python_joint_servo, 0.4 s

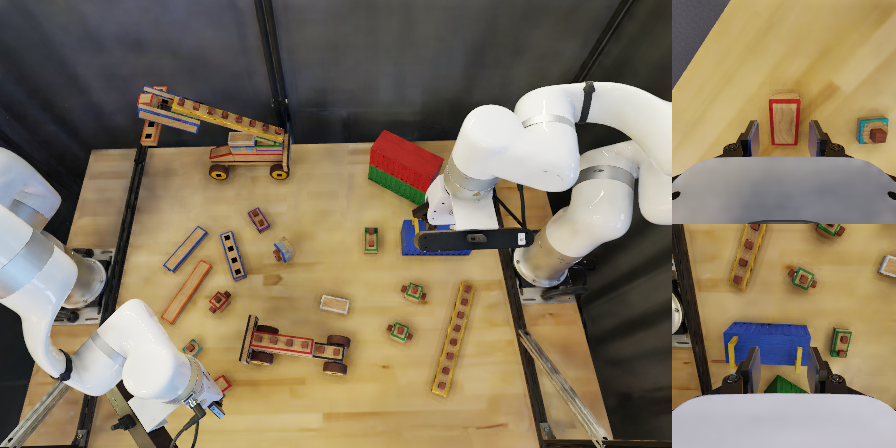R joints 159 43 -163 30 12 72 -102, 2 -271 236, 1 0 -100, 0 100 0, 42. L joints -23 8 -15 39 4 30 -261, -253 209 52, 0 -1 -100, 77 64 0, 48. Camera -350 -63 988, 44 0 -90, -4 -100 -2
right.servo_j([2.770, 0.756, -2.836, 0.516, 0.206, 1.252, -1.776])
right.gripper.move(0.042)
left.servo_j([-0.401, 0.147, -0.265, 0.687, 0.076, 0.521, -4.560])
left.gripper.move(0.048)

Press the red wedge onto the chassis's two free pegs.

right.gripper.move(0.043)
left.servo_j([-0.404, 0.170, -0.259, 0.685, 0.087, 0.501, -4.565])
left.gripper.move(0.050)
